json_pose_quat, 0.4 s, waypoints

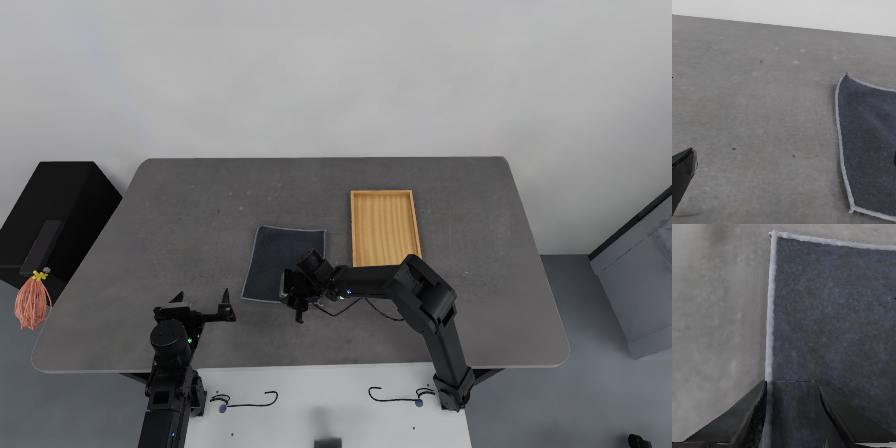R 262 103 16, 8 68 -73, 100 -10 2, 26. L 234 295 113, 95 -5 -31, -1 -99 10, 114. Camera -128 -29 981, 54 -1 -84, -2 -100 0
{"right": {"position": [0.262, 0.103, 0.016], "rotation": [0.244, -0.686, -0.627, -0.279], "gripper": 0.026}, "left": {"position": [0.234, 0.295, 0.113], "rotation": [0.047, 0.810, 0.025, 0.584], "gripper": 0.114}}

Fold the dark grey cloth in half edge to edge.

{"right": {"position": [0.260, 0.102, 0.013], "rotation": [0.242, -0.688, -0.626, -0.275], "gripper": 0.000}}
